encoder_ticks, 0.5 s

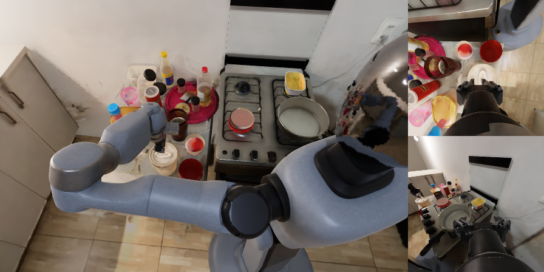R joints -142 47 111 122 54 -32 -49, 303 -458 383, 75 31 -59, 39 -92 1, 102. L joints 137 25 -71 -103 -9 13 50, 445 334 154, 14 -5 -99, -92 37 -15, 27. Camera -106 342 1113, 49 -18 -85, -33 -94 0
430,2584,3308,3433,2657,1688,1491,102,3606,2333,1246,879,1946,2198,2616,27

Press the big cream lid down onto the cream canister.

430,2584,3308,3433,2657,1688,1491,102,3597,2332,1246,878,1944,2198,2631,28
